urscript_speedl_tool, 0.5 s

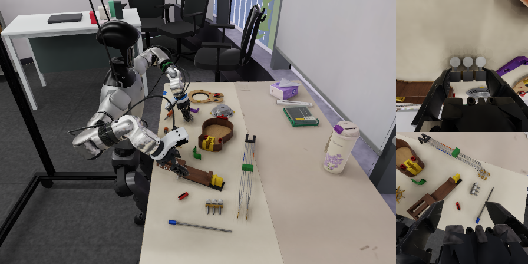R -48 598 650, 61 76 23, 35 0 -94, 81. L -47 748 1152, 28 96 1, 0 -1 100, 58. Camera 768, 0 59 81, 100 0 0

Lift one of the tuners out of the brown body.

speedl(in_tool([0.000, 0.000, 0.000, 0.00, 0.00, 0.00]), a=5) # right
rq_move(0) # right
speedl(in_tool([0.000, 0.001, 0.000, 0.00, 0.00, -0.01]), a=5) # left
rq_move(110) # left
